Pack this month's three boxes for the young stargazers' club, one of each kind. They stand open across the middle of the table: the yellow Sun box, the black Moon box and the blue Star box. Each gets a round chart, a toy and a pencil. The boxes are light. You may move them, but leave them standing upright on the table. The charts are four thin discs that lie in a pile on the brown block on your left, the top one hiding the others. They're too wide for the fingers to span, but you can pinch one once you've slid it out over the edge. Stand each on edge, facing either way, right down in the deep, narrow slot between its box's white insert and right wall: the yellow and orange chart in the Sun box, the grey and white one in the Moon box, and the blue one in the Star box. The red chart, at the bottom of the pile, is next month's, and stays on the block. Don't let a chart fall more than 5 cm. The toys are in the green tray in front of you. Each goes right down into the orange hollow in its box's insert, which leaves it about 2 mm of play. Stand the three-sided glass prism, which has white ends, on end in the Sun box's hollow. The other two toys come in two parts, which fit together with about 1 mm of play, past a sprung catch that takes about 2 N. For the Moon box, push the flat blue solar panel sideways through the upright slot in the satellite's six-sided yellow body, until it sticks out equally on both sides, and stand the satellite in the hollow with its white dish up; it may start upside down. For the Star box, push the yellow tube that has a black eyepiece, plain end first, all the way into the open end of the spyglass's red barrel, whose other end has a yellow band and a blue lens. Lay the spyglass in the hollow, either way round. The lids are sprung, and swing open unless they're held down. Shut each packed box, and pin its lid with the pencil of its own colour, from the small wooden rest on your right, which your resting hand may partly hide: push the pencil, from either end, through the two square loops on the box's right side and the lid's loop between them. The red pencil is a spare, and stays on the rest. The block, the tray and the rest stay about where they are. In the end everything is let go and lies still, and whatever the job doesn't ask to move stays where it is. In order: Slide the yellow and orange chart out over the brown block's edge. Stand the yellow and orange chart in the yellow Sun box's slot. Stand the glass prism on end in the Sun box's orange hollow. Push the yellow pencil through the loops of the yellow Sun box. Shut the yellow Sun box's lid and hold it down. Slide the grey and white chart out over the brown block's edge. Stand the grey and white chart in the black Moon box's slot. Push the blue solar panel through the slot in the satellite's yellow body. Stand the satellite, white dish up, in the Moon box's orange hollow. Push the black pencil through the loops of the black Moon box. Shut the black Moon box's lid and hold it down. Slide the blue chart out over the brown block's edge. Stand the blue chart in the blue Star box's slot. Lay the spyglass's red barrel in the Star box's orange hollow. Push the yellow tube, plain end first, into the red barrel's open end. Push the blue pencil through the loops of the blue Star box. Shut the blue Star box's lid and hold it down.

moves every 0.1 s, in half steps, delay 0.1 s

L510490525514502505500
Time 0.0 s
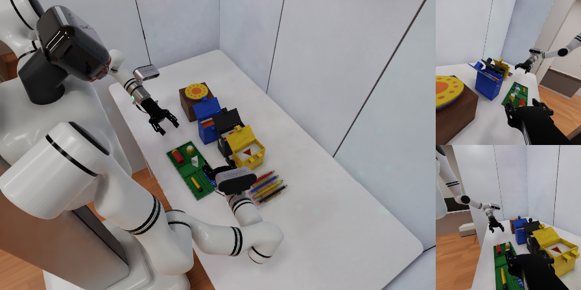C553 R501684372468532589595510530066e482633293 L460692411566540437444470423066e394635419

L519480553529506512500
L516482535520506507500
L516484533521506509500
L517480551529506514500
L518482539522506507500
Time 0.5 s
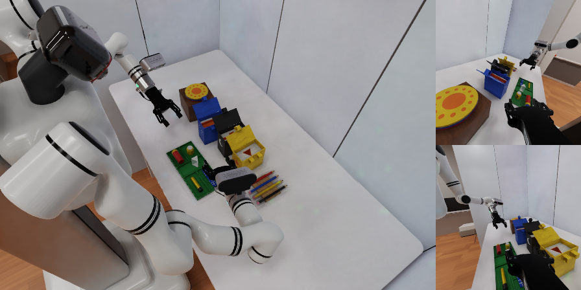C553 R501684372468532589595510530066e482633293 L464688421560557444444479420066e395635420

L514486535522506507500e499490520
L515484547531508510500e502488526
L520478561539508508500
L515486553539510510500
L513490545537510508500
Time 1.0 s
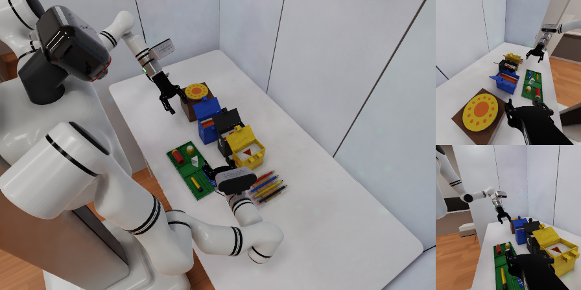C553 R501684372468532589595510530066e482633293 L468684432552574457440495420066e397632425

L511492541538510506500
L508496538538510504500
L506500532536510502500
L504504526536512502500e484504495
L501506522536512502500e478504493
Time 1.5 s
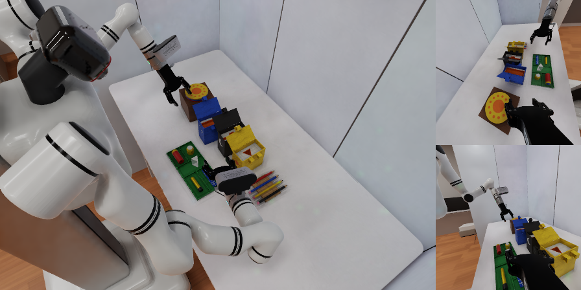C553 R501684372468532589595510530066e482633293 L470683442545587480433519428066e399632425

L500504526536510500500
L498506528536510500500
L499508522536512502500
L499506522536510502500
L501504522536510500500e467504488
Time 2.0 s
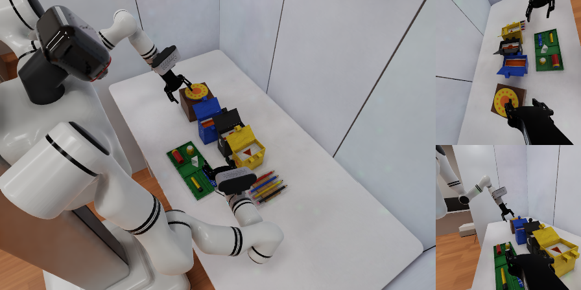C553 R501684372468532589595510530066e482633293 L470684448544590505426539446066e394634422

L499506522536512500500e460500494
L501510522524508501500
L505514516510502499500
L508512507
L508512504502500500500e493492518
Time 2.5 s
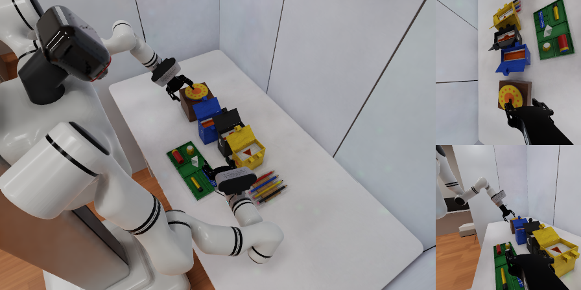C553 R501684372468532589595510530066e482633293 L472686453545587521423549459066e389634420

L508510504e491488523
L504508508504502502500
L504506508
L506508506
L506506504502502500500
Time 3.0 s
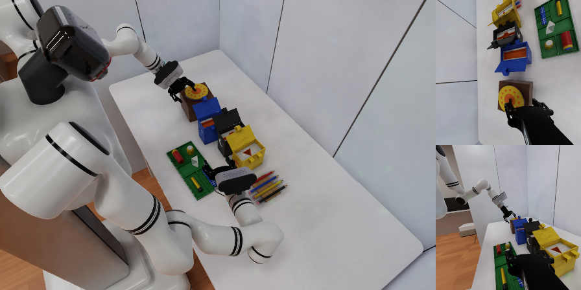C553 R501684372468532589595510530066e482633293 L473688453544587522423549460066e388633423

Le495494512
Le493494512
hold
hold
hold
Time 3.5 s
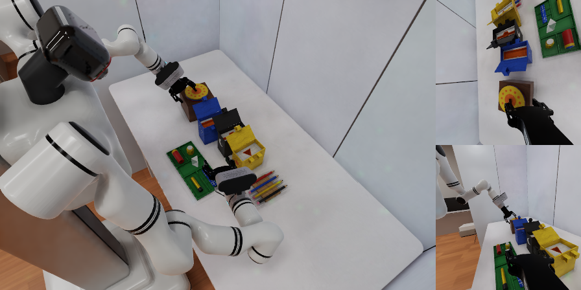C553 R501684372468532589595510530066e482633293 L474689454545587522422550461066e388632424

hold
L500504500
L500510500
L500512500
L500514500
L494508494
L481508489e480496503
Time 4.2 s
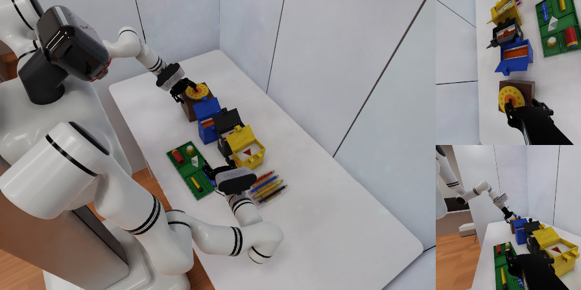C553 R501684372468532589595510530066e482633293 L475690454546586523423551462066e387632424

L473508488e474494504
L469506490
L469506490
L471508490
L480508493
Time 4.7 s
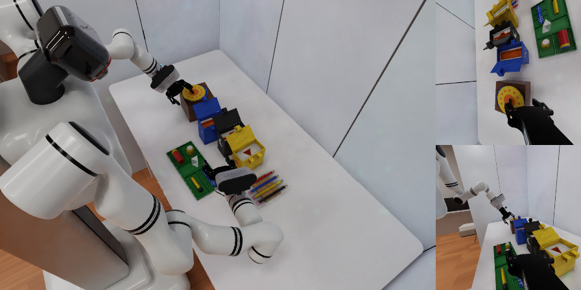C553 R501684372468532589595510530066e482633293 L470690452546586522423551462066e382632423

L480508493
L478506493
L478506493
L482508495
L484508495
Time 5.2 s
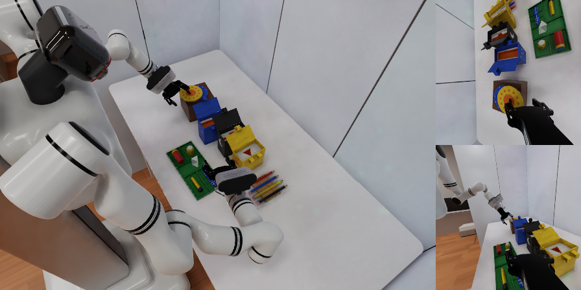C553 R501684372468532589595510530066e482633293 L468690451546586523423551462066e379632422

L482506493
L479506491
L482506493
L486508495e490494507
L490508497e493494508
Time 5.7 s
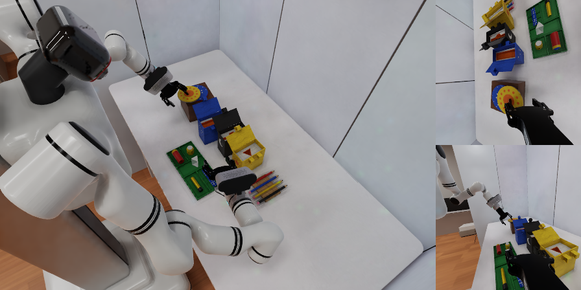C553 R501684372468532589595510530066e482633293 L466690450546586523423551462066e377632421

L490506499
L490506497
L490506497
L490506497
L492506498
L492506498
L492506498
L490492497504500492500
L488480497509500479500
